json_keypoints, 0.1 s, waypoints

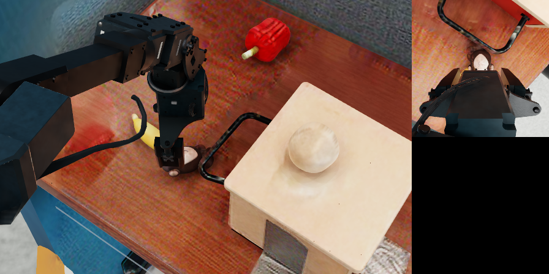R 278 94 68, 2 1 -100, -79 -61 -2, 55. Camera 4 -192 638, 43 37 -82, 66 -75 0
{"arm": {"points": [275.5, 93.2, 187.6, 307.9, 117.1, 68.5, 248.4, 70.8, 66.9]}}

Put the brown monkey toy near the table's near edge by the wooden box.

{"arm": {"points": [283.4, 88.7, 183.7, 315.5, 111.8, 64.2, 254.8, 66.1, 63.2]}}
